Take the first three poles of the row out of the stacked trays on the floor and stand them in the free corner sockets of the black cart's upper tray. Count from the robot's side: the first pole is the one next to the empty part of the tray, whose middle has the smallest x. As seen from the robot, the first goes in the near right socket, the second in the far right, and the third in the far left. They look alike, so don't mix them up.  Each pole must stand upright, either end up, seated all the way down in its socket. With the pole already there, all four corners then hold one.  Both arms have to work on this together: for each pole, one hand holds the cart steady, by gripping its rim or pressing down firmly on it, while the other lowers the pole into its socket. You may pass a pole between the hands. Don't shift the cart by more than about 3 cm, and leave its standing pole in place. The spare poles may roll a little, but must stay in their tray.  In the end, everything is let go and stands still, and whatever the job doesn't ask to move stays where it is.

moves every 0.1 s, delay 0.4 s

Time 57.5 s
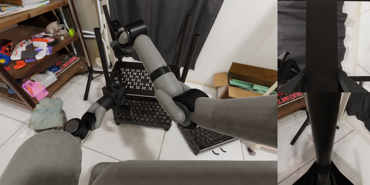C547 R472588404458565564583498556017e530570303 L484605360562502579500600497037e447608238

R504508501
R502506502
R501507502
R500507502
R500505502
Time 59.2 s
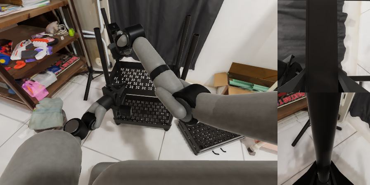C547 R469592405456564563582500557017e531567304 L484605360561502579500600497037e447608238

R502502501
R503501499504501502490
R503500497508501505490
R505501497511502509490
R505502495512501510490
R505504494512500510490
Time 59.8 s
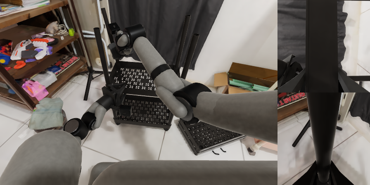C547 R469592405455563564582500557017e532570303 L484605360561502579500600497037e447608238

R506506494511500509490 L501500498
R505510495508501506490 L501500498
R505514496504501504490 L501500498
R504513496
R504515497
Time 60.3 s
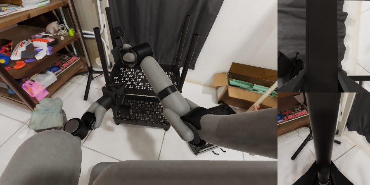C547 R470591403447539576582499557017e538583296 L484605360561502579500600497037e447608238

R503514498497500499490
R502514499495500497490
R501512499495500498490
R502512499496500498490
R502512499496500499490
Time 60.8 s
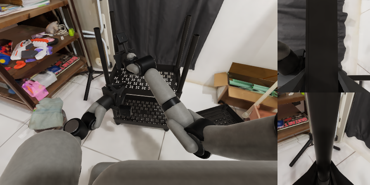C547 R471593402447532578582499557017e540588293 L484605360561502579500600497037e447608238

R502512499496500499490
R502512499496500499490
R502512499496501499490
R502512499496501499490
R502512499497501499490
R503512499497500500490
R503512499497500500490
R502512499497500499490
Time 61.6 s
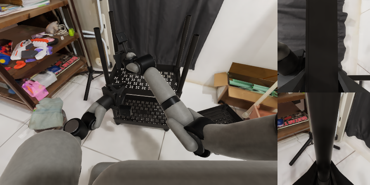C547 R471593402447534578582498557017e540588293 L484605360561502579500600497037e447608238

R503512499496501499490
R503512499497500500490
R503512499497500500524 L501500499500501500534
R502512499497500500524 L501500499500501500534
R503511499497501499519 L501499499500500500529
R498501498 L501492501501500500509
R496495498 L501492502
R497496499 L500494502
R499498499 L500496501
R503492494 L500496501
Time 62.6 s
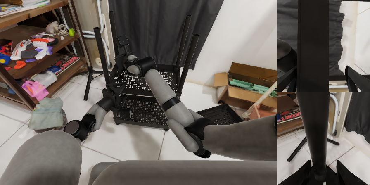C547 R473598402449537577583498556039e541588293 L484608359562504579499600495069e447608237

R506487489 L500496500
R512489479 L497497497
R519498471 L495498493
R525495465 L489500487
R527487461 L486502482
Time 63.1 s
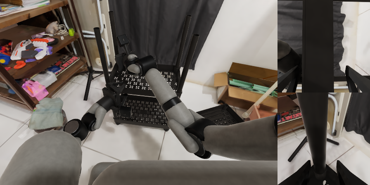C547 R474593401448536578583499556039e542590291 L485606359562504578499600496069e446608237

R525477461 L483503477
R524476462 L482501473
R520481469 L484501475
R515484474 L488502479
R510491481 L492501486
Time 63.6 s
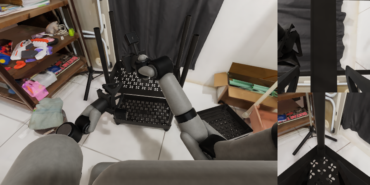C547 R486585383448536578583499556039e550597283 L478605353561504579499600496069e445606232

R507493487 L494500490
R502499493 L498499494
R500501497 L499500497
R499503498
R499502498
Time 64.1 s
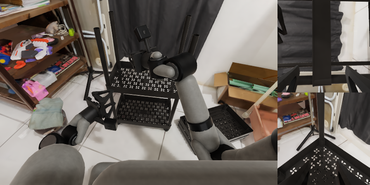C547 R493576372449537578583499556039e555600279 L472605345561504579499600495069e443604224

R499502498
hold
hold
hold
hold
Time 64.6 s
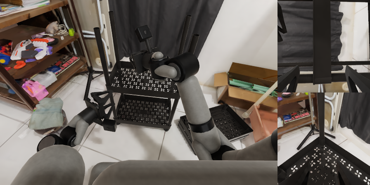C547 R494576371449537577583499556039e555601279 L472605344562504579499600496069e443604223

hold
hold
hold
hold
hold
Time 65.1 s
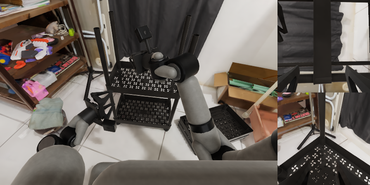C547 R494576371448537577583499556039e555601279 L472605344562504579499600496069e443604223

hold
hold
hold
hold
hold
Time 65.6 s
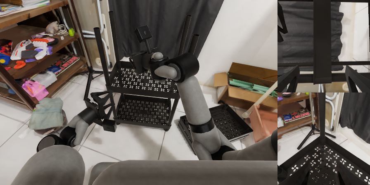C547 R493576371448537577583499556039e555601279 L472605344562504579499600496069e443604223

hold
hold
hold
hold
hold
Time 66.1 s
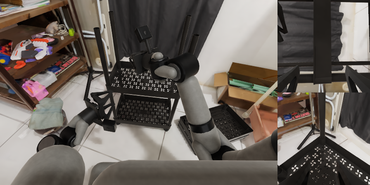C547 R493576371448537577583499556039e555601279 L472605344562504579499600496069e443604223

done
